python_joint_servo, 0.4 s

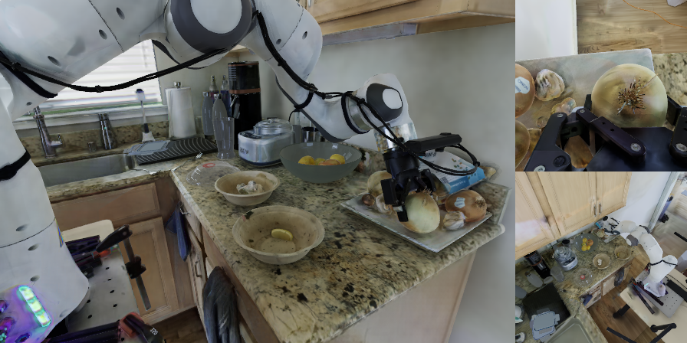R joints -4 61 -9 -65 -24 123 -77, 733 -232 57, -7 -46 -88, -99 13 1, 86. Camera 121 -493 402, 50 78 -36, 83 -55 -4
arm.servo_j([-0.079, 1.060, -0.152, -1.133, -0.418, 2.153, -1.345])
arm.gripper.move(0.086)

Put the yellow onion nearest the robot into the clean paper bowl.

arm.servo_j([0.005, 0.743, -0.161, -1.513, -0.438, 2.187, -1.223])
arm.gripper.move(0.046)
